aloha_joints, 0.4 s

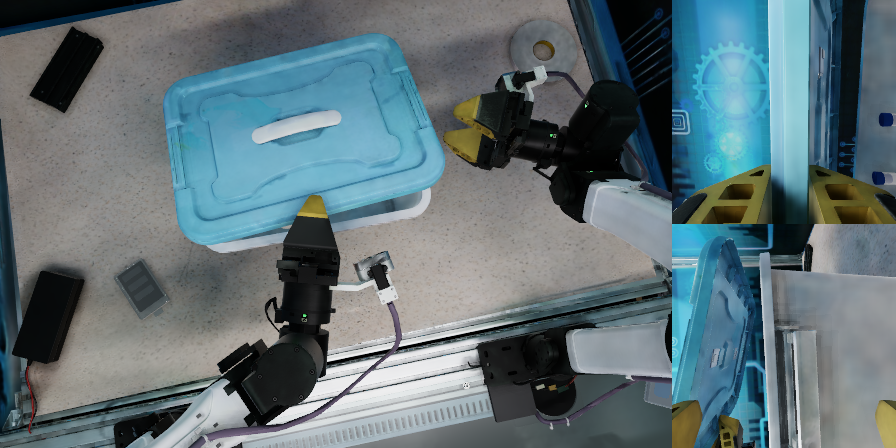R joints -10 98 39 37 -73 69, 369 -209 163, 43 90 -10, -4 -9 -100, 85. L joints -66 84 34 56 -49 96, 272 16 264, 96 -27 8, 8 -1 -100, 13. Camera 172 13 761, 15 -3 -99, -20 -98 0
[-1.145, 1.461, 0.589, 0.985, -0.864, 1.675, 0.14, -0.177, 1.712, 0.672, 0.651, -1.279, 1.198, 0.92]

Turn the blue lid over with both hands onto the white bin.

[-1.118, 1.468, 0.509, 1.064, -0.767, 1.667, 0.00, -0.176, 1.706, 0.665, 0.635, -1.272, 1.189, 0.93]
